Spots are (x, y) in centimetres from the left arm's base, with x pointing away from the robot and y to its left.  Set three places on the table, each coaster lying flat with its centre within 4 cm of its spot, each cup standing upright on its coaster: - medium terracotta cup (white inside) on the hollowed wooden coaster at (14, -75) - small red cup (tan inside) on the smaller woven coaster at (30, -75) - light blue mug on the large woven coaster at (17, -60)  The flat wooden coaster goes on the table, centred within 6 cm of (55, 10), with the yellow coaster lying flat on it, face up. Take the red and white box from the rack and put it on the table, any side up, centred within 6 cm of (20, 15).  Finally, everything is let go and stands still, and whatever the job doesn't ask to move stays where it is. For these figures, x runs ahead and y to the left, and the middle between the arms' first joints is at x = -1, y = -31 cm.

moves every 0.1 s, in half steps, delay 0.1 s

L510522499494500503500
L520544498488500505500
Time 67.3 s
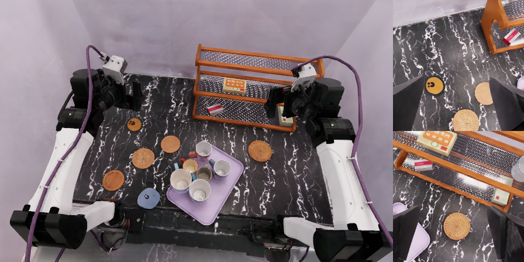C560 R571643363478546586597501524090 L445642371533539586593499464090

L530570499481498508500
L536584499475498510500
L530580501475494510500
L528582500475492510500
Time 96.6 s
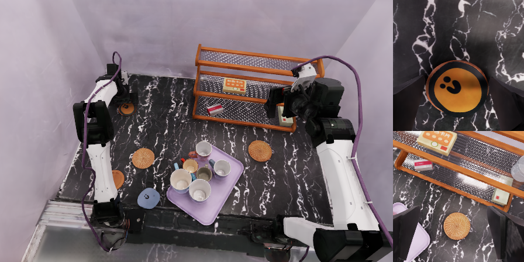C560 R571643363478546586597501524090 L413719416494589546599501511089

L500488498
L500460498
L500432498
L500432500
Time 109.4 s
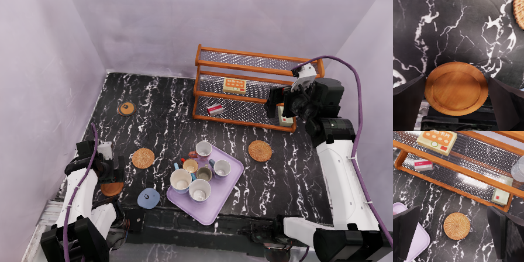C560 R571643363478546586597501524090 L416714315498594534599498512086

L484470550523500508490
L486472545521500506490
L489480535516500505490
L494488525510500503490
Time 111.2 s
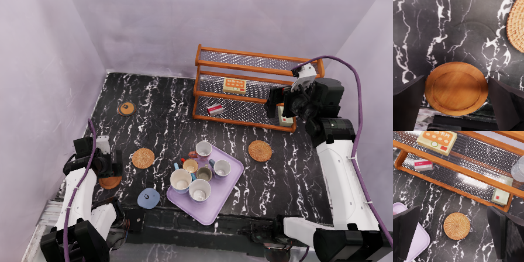C560 R571643363478546586597501524090 L415710322495590544599500511086

L572500542
L558494545502490502490
L555490555506486503490
L557488557508484503490
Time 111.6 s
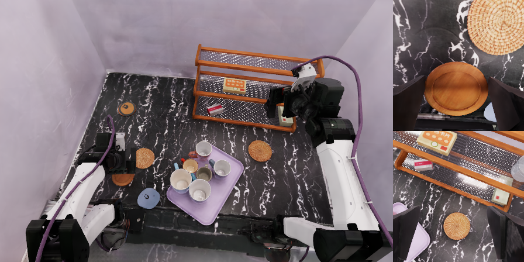C560 R571643363478546586597501524090 L428711326499592540600499505086

L566486563508486505490
L547488552508488503490
L545490550508486503490
L549492552508486503490
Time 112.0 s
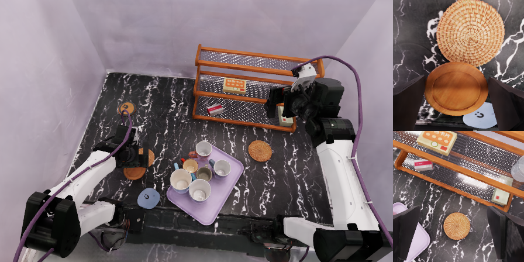C560 R571643363478546586597501524090 L438710332498592539600499505086

L565492559508490503490
L552492550508494503490
L548492548508492503490
L550492550508490503490
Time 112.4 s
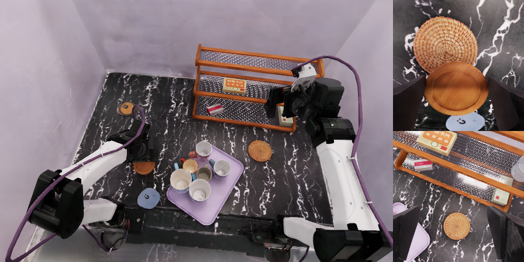C560 R571643363478546586597501524090 L448710337498592540600500506086

L567492556508492505490
L552496544506494503490
L550496544506492503490
L552494548506492503490
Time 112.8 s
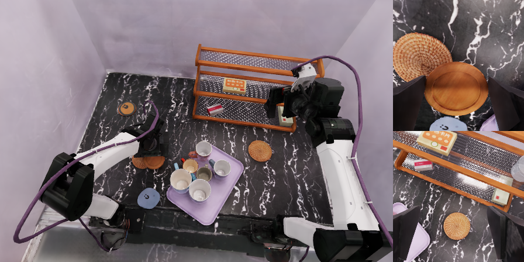C560 R571643363478546586597501524090 L458709343498592540600499506086

L567494556506494505490
L551498538505496506490
L545508532503494506490
L545514534503494508490
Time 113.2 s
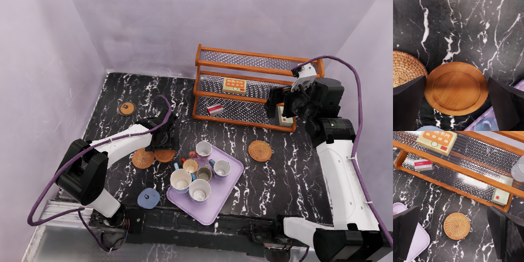C560 R571643363478546586597501524090 L468709350499591542600498507086

L558518543503496508490
L545540532503496508490
L519554516503496508490
L499542510505494506490
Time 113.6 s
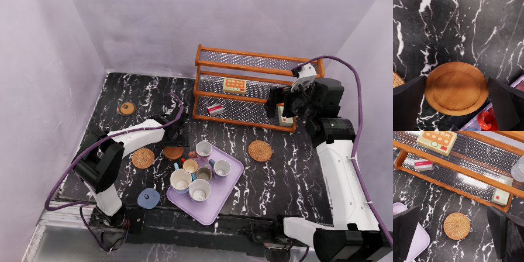C560 R571643363478546586597501524090 L477713355498591541600499507086

L493536509505496506490
L490534503505496506490
L488536499503496508490
L486536497501496508490
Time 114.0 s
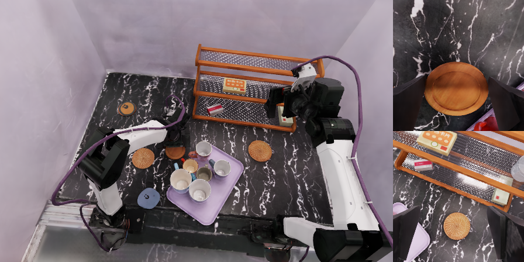C560 R571643363478546586597501524090 L478716356499591542600498508086

L486530497501498510490
L486522497503498508490
L484520495503498508490
L483518493501498510490
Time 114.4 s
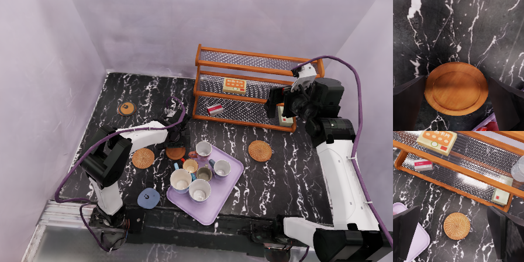C560 R571643363478546586597501524090 L478718357499591542600498508086

L484516495501498510514
L488512497501498508505
L490506495501498506500
L494498495
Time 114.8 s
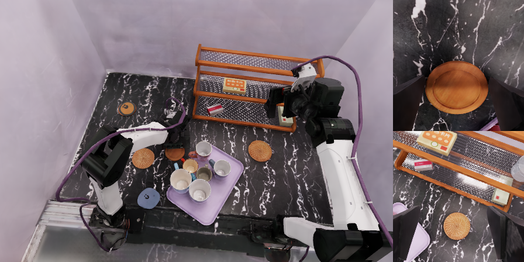C560 R571643363478546586597501524090 L477719356496590543600500509089

L496468496
L498440498
L498442498
L504442504
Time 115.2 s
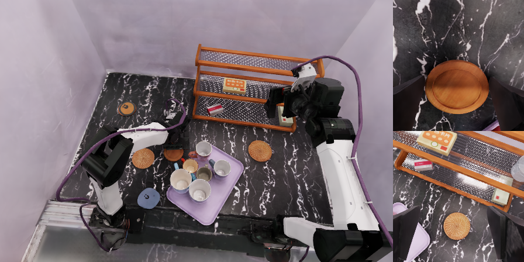C560 R571643363478546586597501524090 L476719355494591542600503509089

L505452506
L504464504
L505466506
L507466507
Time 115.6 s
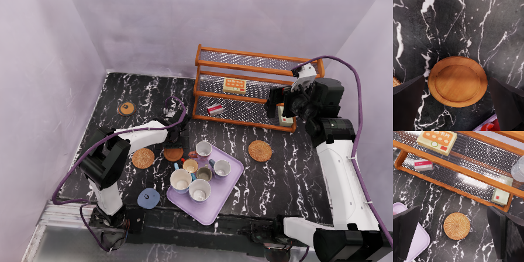C560 R571643363478546586597501524090 L475716355493591541600504509089

L507468507
L505478506
L502490502
hold
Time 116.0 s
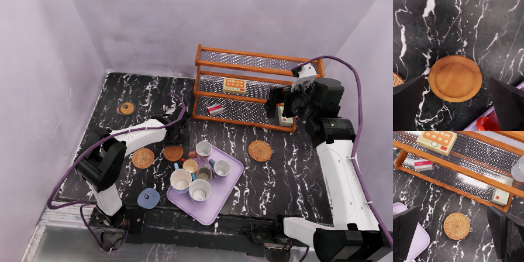C560 R571643363478546586597501524090 L476711356495590544600501509089

L500506498
L500506500
L502506500
L502504500
L500504500
L500504500
L502504500
L502504500
L502504500
R502522502496502498500 L481494494
R502544504492504499500 L463484489
R505572506486506497500 L438472479500500500500
